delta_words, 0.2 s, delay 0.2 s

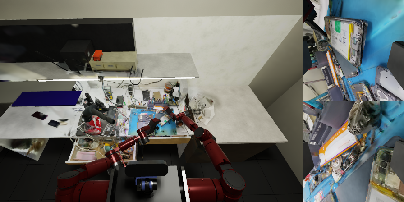R 150 1121 789, -20 67 72, 62 66 -44, 77. L 53 1120 635, 55 62 56, -44 78 -44, 78. Camera 1186, -1 77 64, 100 1 0

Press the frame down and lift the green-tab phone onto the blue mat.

R left 8 near 7 tipaway 0 open 1 L right 0
